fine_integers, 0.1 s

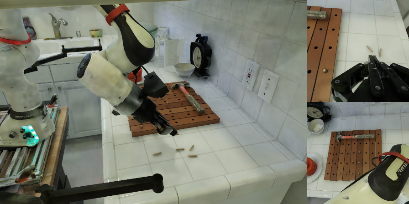R 521 -312 77, 70 -4 -71, 3 -100 8, 4. Camera 344 -796 500, 19 83 -52, 97 -23 0
52084,-31222,7729,28471,904,11576,422

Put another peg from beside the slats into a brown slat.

51872,-28586,8909,28861,3837,10129,3
